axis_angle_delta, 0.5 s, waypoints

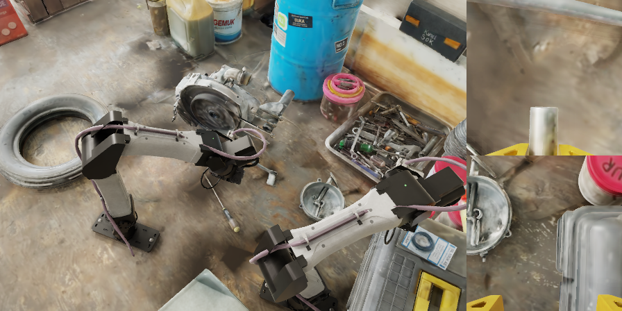R 193 -384 264, 52 -3 -85, -9 -100 -2, 46. L 258 23 104, 48 -1 -88, -3 -100 0, 13. Camera -291 -192 983, 55 21 -80, 36 -93 0

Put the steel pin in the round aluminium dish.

right position: 0.0 0.0 0.0; gripper: 4.7
left position: 2.9 -21.7 -1.2; rotation: -0.03 -0.10 -0.99 22.8; gripper: 0.0
